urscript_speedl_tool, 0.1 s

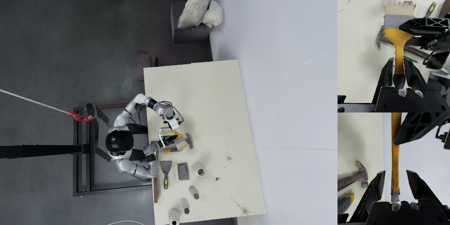R 65 1213 59, 90 1 44, 1 -100 0, 44. L 45 1206 116, 25 77 -58, -90 -3 -43, 20. Camera 1360, 1 98 19, 100 -1 0

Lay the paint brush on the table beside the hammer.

speedl(in_tool([-0.004, 0.000, 0.000, 0.00, 0.00, 0.00]), a=5) # right
rq_move(113) # right
speedl(in_tool([0.000, 0.000, 0.000, 0.00, 0.00, 0.00]), a=5) # left
rq_move(255) # left
